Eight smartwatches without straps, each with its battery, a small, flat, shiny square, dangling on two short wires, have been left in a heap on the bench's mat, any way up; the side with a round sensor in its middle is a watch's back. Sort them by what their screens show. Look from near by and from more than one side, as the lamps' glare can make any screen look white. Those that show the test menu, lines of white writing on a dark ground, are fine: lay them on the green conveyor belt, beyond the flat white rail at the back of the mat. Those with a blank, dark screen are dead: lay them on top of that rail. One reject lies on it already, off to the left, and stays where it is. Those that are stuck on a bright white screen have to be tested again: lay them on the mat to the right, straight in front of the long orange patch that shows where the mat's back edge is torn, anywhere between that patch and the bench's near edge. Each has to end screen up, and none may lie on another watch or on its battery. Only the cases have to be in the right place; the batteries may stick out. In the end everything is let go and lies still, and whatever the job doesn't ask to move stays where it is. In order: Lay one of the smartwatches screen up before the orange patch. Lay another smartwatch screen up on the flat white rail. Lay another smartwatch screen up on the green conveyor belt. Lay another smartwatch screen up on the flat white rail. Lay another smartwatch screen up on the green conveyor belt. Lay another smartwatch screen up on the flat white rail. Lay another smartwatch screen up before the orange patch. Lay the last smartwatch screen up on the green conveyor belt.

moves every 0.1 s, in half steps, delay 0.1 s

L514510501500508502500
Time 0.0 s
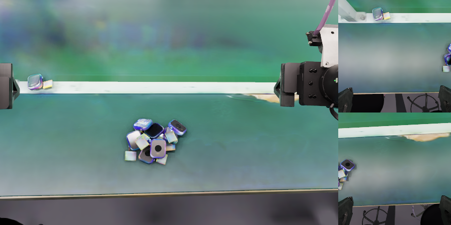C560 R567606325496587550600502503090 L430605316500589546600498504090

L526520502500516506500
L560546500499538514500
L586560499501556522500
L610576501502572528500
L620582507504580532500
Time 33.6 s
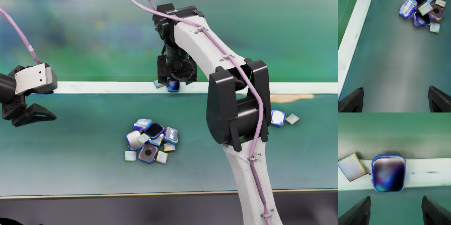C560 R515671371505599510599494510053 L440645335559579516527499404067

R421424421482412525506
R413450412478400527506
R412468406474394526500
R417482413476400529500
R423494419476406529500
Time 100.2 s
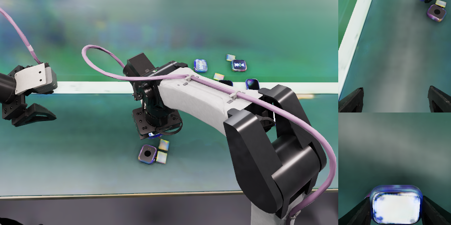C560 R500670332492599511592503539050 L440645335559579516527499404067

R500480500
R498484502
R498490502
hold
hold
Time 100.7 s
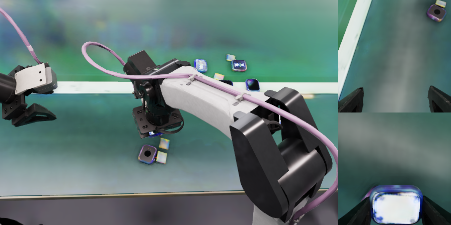C560 R500668332491599512592503539050 L440645335559579516527499404067

hold
R514500499500504500490 L516506495500504506500
R530500500502510500490 L531512492499510510500
R574498499502522500490 L569528480500522526500
R611502495500534498490 L602536472504530538500
R647502493500546496490 L630544464505540552500
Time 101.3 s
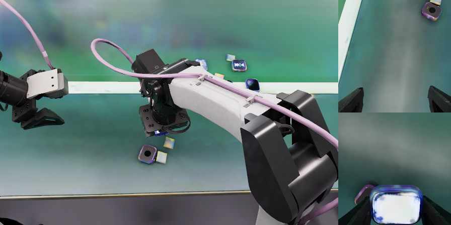C560 R506666332491599513594504534050 L448648332556582509519499402067

R659502494502552496490 L634550468508540561500
R667506492502552496490 L632558474510538565500
R669510495504552494490 L628562478512536567500
R669518495502546494490 L615560485512530563500
R667524492502540494490 L605562491510526561500
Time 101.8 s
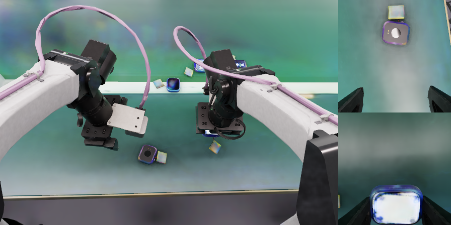C560 R540664331497599516600504498050 L482657321525597495479501402067

R667528492500534494490 L574546505513516549500
R665528492502530494490 L547528511514510537500
R659530494502526494490 L511512513510500525500
R653534494500522496490 L493504516507496516500
R621548494498516498490 L487504511503494512500
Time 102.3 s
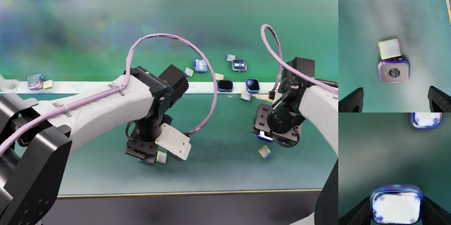C560 R576666330505598518595502468049 L498665319502600498465498406067

R592558498496510498490 L490504507501496508500
R552560507 L492504507502496506500
R525562512 L494504508502498506500
R511560509 L496504506
R504560500 L498502504
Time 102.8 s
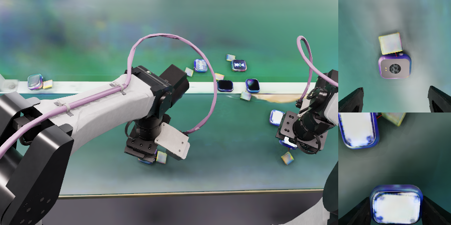C560 R592674330508598517592500460050 L497665320499600498466498406067

R498554496
R498544494
R496536494
R497532490
R495530488
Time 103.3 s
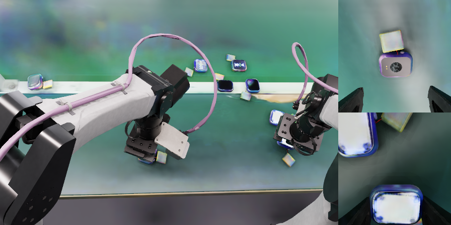C560 R593678331509598519592500461050 L496665320497600499467498406067

R493532486494500504490
R493532486494500504490
R493532486494500504490
R495526486494500504490 L500500500500500500505
R496512494
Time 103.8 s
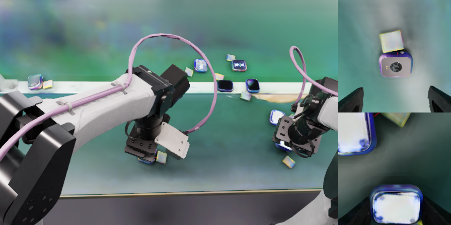C560 R592681330508598517592500461050 L496665320497600499467498406068

hold
hold
hold
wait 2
R502500500500500500519 L500510500
R502498502500500500519 L498520498502498500500
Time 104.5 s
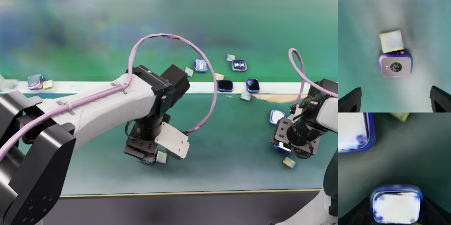C560 R592681330507598517592500461052 L496665320497600499467498406072

R504498504500500500513 L496540496
R503498508 L494558496502498500500
R504488506 L494562498
R504476506 L498558504
R498446508 L503548508506500496500
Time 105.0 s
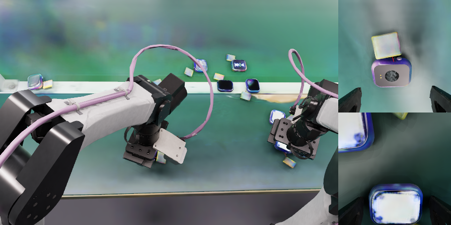C560 R592682329507598516592500461067 L495672319497600498467497406072

R494420508504498502500 L503544508506500496500
R475390514507494508500 L504536506
R457376521511488515500 L502530506
R420378531512478527500 L500522504
R387384537514470539500 L498516500
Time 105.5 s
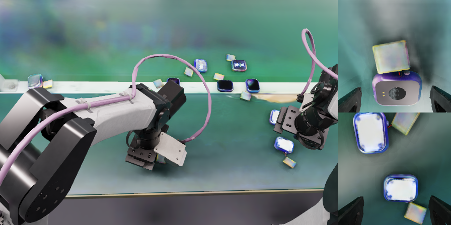C560 R590668333503598521593505463067 L496677320498600500467500405072

R355406549517462553500 L496514498
R336422558520456561500 L494512496
R330446560522454565500 L494514496
R332468564522454565500 L494514494
R365482552517464555500 L494510496
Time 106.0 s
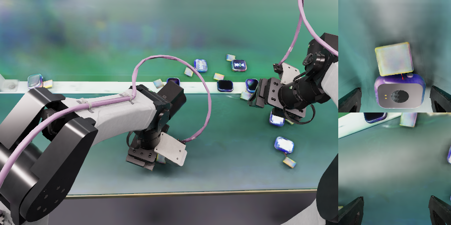C560 R564654344468590528592537488067 L496678320499600501467500405072

R399482546517472543500 L496506498
R440472536516484527500
R466470528515490515500
R479474519511494509500
R483478515510494505500
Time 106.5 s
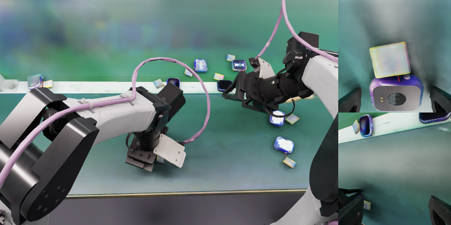C560 R550654349446580527583555500067 L496679320498600500467500405072

R485480511508496504500
R487482511508496502500
R489484509506496502500
R494486508
R498490504
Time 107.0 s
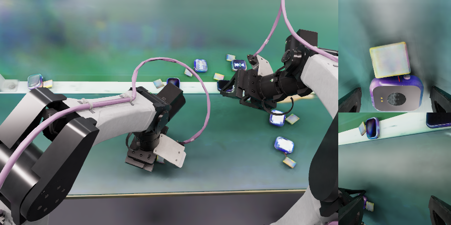C560 R548653351445578528582557503067 L496679320498600500467500405072

hold
hold
hold
L500502500500500500470
L500502500500500500470
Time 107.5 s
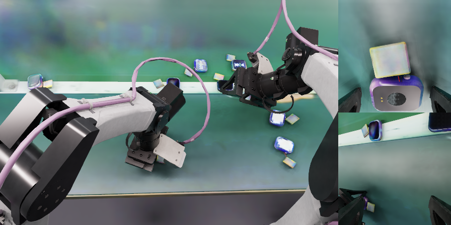C560 R548652351444578529582557505067 L496679320498600500467499405065

L500500502500500500485
L502500502500500500493
L502500502500500500493
L504500504502500500493
L504492504
L502482504
L502454504
L502424504
L504410504
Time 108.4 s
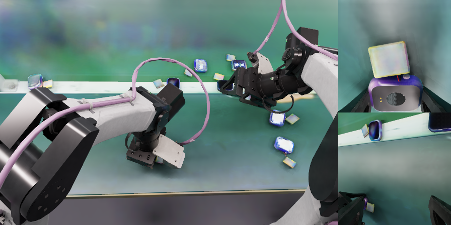C560 R548652351444578529582557505067 L495679319497600499467498405049

L504402504
L502422500
L498446496
L498462496
L500466500
